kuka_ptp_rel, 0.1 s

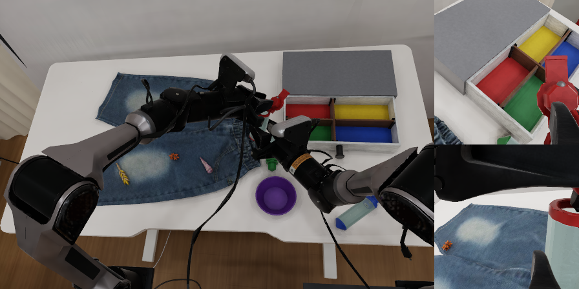R joints 44 119 -41 8 -63 20, 359 13 174, 77 60 -21, 50 -77 -39, 35. L joints -26 104 -64 -83 28 89, 388 5 237, 40 -72 -56, -77 -60 22, 18. Camera 1 1 856, 41 15 -90, 5 -99 -14

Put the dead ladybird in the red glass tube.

R: GRIP(0.0)
L: PTP_REL {A1 0.02, A2 0.02, A3 0.36, A4 -0.72, A5 -0.01, A6 0.83}
L: GRIP(13.9)
